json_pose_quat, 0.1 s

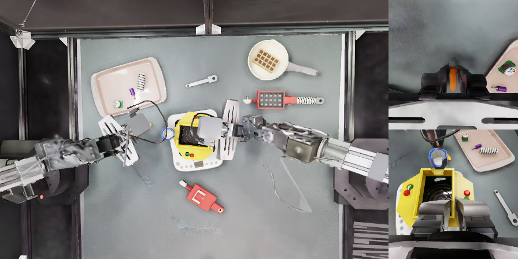R 137 14 93, 7 72 -69, 100 -9 0, 4. L 111 227 30, 12 -17 -98, 83 56 0, 11. Camera 149 -1 773, -3 6 -100, 0 -100 -6
{"right": {"position": [0.137, 0.014, 0.093], "rotation": [0.264, -0.680, -0.619, -0.290], "gripper": 0.004}, "left": {"position": [0.111, 0.227, 0.030], "rotation": [0.093, 0.467, 0.878, -0.047], "gripper": 0.011}}

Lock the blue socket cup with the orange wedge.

{"right": {"rotation": [0.264, -0.680, -0.620, -0.290], "gripper": 0.000}, "left": {"position": [0.084, 0.212, 0.048], "rotation": [0.085, 0.426, 0.899, -0.046], "gripper": 0.000}}
